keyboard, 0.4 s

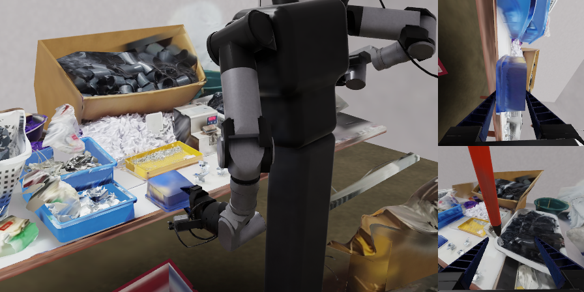R 225 552 1917, -86 24 45, 46 1 89, 103. L -108 785 1475, -63 7 77, -9 -100 1, 62. Camera 816, 0 38 92, 100 0 0

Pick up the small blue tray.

L> d2 r9 s3 x41
